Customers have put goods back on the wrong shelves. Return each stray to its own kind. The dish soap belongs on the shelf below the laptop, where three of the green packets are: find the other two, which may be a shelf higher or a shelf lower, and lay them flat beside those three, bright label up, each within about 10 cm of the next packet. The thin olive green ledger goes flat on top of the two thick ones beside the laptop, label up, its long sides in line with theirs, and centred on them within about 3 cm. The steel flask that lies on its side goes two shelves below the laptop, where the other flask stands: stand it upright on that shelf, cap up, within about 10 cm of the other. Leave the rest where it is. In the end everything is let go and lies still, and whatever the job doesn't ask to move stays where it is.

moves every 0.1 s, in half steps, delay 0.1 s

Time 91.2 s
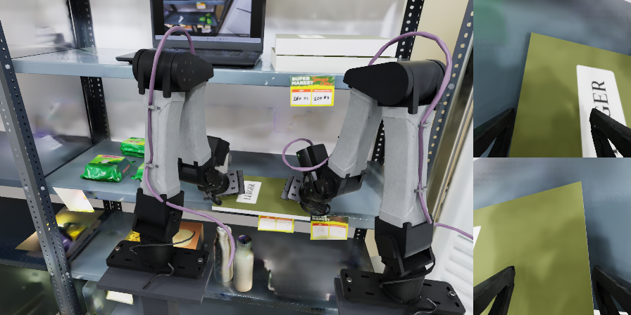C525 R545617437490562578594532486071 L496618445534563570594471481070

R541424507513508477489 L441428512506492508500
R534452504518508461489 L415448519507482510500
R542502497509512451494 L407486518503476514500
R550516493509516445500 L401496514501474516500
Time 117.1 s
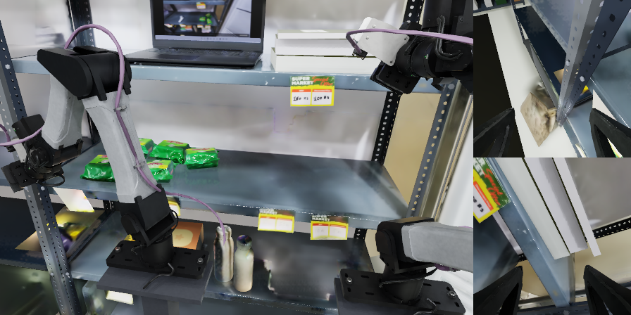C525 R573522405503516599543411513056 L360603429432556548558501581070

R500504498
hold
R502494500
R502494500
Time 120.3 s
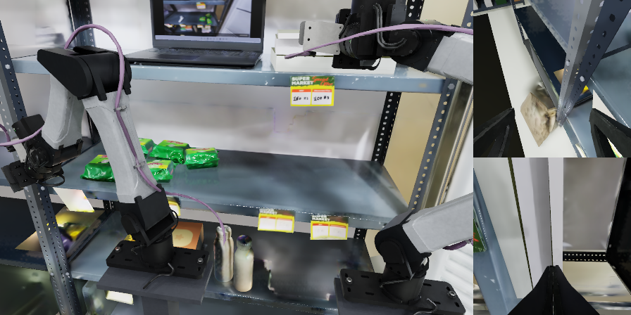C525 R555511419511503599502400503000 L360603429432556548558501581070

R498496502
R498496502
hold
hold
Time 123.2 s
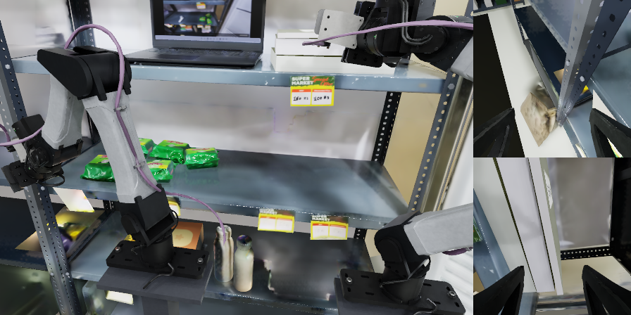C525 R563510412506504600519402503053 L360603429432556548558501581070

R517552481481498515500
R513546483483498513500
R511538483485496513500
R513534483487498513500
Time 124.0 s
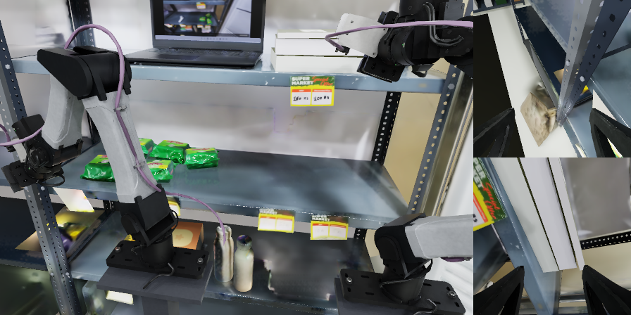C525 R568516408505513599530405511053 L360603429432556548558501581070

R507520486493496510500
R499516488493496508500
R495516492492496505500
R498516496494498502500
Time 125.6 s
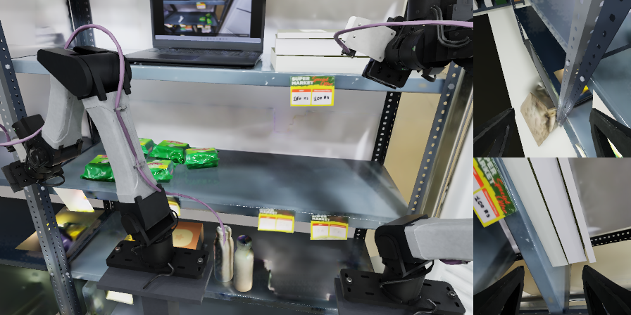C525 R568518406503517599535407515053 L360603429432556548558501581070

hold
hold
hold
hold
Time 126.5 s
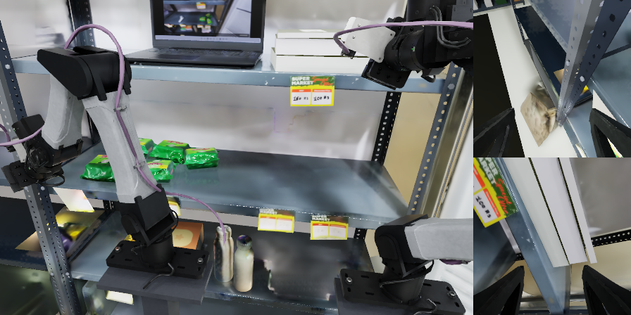C525 R568518406502517599535407515053 L360603429432556548558501581070

done
